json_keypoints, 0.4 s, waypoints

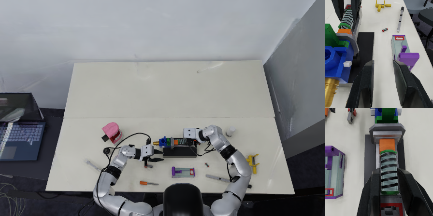R 330 -46 116, 1 66 -75, 100 -2 0, 20. L 261 68 110, -3 -92 -38, -100 2 3, 23. Camera -9 57 1138, 45 0 -89, -2 -100 -1
{"right": {"points": [328.7, -124.8, 206.2, 310.4, -45.4, 115.9, 350.4, -46.3, 115.8]}, "left": {"points": [264.5, 179.2, 155.8, 239.4, 68.7, 110.9, 282.5, 67.8, 109.6]}}

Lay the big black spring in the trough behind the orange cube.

{"right": {"points": [328.1, -124.8, 201.1, 319.4, -46.2, 110.2, 339.4, -46.6, 110.2]}, "left": {"points": [264.4, 179.2, 155.8, 239.6, 68.7, 110.9, 282.2, 67.9, 109.6]}}
